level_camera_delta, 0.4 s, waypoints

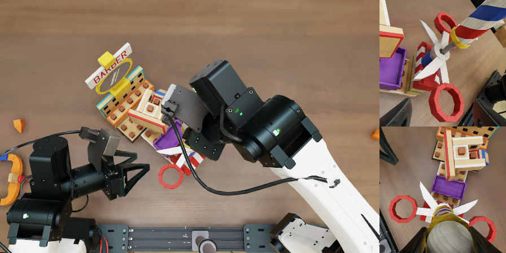R 11 597 181, -43 87 23, 44 -2 90, 36. L -105 687 130, 81 45 38, 59 -58 -56, 54. Camera 896, 1 96 29, 100 -1 0

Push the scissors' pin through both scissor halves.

R500505502500499500484 L500500500500500500501
